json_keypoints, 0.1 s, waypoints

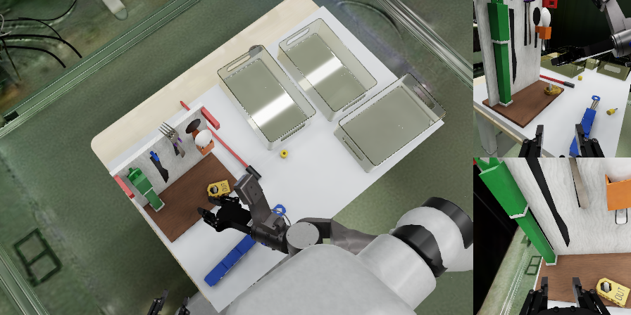R 318 -55 157, 82 35 -45, 20 -91 -35, 32. L 206 133 132, 51 -86 -8, -85 -51 13, 42. Camera 109 34 1206, 23 -20 -95, -64 -77 0
{"right": {"points": [219.2, -96.8, 210.6, 312.6, -30.7, 166.1, 323.1, -78.6, 147.7]}, "left": {"points": [145.2, 235.8, 141.0, 179.4, 116.7, 135.6, 232.4, 148.7, 127.5]}}

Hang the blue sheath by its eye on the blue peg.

{"right": {"points": [202.6, -113.9, 201.6, 296.1, -46.7, 158.5, 305.4, -94.0, 137.2]}, "left": {"points": [145.4, 236.0, 141.5, 178.6, 116.4, 135.7, 233.3, 149.3, 127.3]}}
